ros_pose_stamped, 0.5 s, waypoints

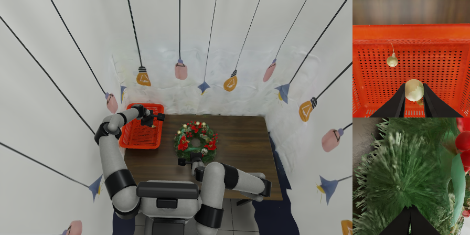R 328 -121 44, 67 11 -73, 74 4 68, 0. L 490 163 134, -1 -13 -99, -100 3 0, 20. Camera -106 -37 1244, 51 3 -86, 4 -100 -1
right_pose: {position: {x: 0.3279, y: -0.1209, z: 0.0439}, orientation: {x: 0.631, y: 0.684, z: 0.286, w: 0.226}}
right_gripper: {position: 0.0000}
left_pose: {position: {x: 0.4902, y: 0.1631, z: 0.1340}, orientation: {x: 0.697, y: -0.715, z: 0.043, w: 0.046}}
left_gripper: {position: 0.0203}

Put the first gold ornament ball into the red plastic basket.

right_pose: {position: {x: 0.3165, y: -0.1208, z: 0.0331}, orientation: {x: 0.636, y: 0.689, z: 0.275, w: 0.213}}
left_pose: {position: {x: 0.4942, y: 0.1825, z: 0.0767}, orientation: {x: 0.691, y: -0.720, z: 0.050, w: 0.045}}
left_gripper: {position: 0.0077}
